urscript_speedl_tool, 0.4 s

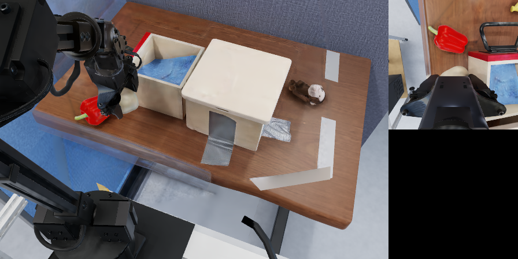R -119 432 375, -2 98 21, 38 -19 90, 49. Camera 520, 0 81 58, 100 0 0

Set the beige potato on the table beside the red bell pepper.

speedl(in_tool([-0.004, -0.012, 0.061, 0.01, 0.00, 0.00]), a=5)
rq_move(225)
